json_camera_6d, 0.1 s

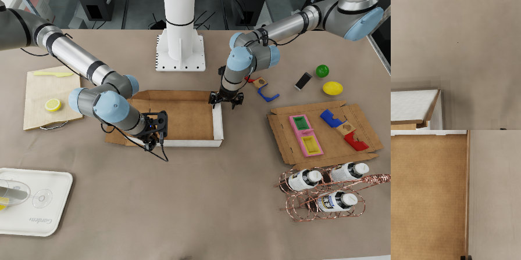R -154 42 779, 21 35 91, 4 93 -37, 4. L 130 -106 916, -5 43 90, 100 3 4, 87. Camera 799, 5 -43 -90
{"right": {"position": [-0.154, 0.042, 0.779], "rotation": [0.978, -0.116, -0.175, 0.043, 0.928, -0.371], "gripper": 0.004}, "left": {"position": [0.130, -0.106, 0.916], "rotation": [0.012, -0.902, 0.432, 0.999, 0.033, 0.041], "gripper": 0.087}}

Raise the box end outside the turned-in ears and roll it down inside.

{"right": {"position": [-0.154, 0.042, 0.779], "rotation": [0.978, -0.116, -0.175, 0.044, 0.928, -0.371], "gripper": 0.000}, "left": {"position": [0.132, -0.104, 0.915], "rotation": [0.015, -0.902, 0.432, 0.999, 0.033, 0.036], "gripper": 0.087}}
